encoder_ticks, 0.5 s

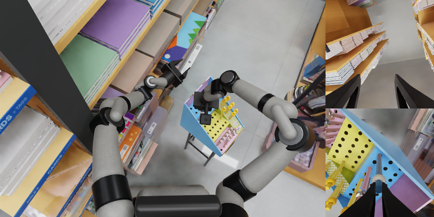R joints 42 151 64 -109 13 -43 -55, 427 -157 242, -1 0 -100, 14 99 0, 8. L joints -78 6 -111 -54 -96 38 -6, 601 -78 325, 71 -70 -12, 69 64 33, 44. Camera -43 41 1259, 42 -2 -91, -2 -100 1
2530,3770,2771,806,2194,1556,1426,8,1159,2121,780,1431,953,2479,1984,44

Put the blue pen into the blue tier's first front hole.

2530,3772,2771,806,2194,1557,1426,22,1159,2121,780,1431,953,2479,1984,45
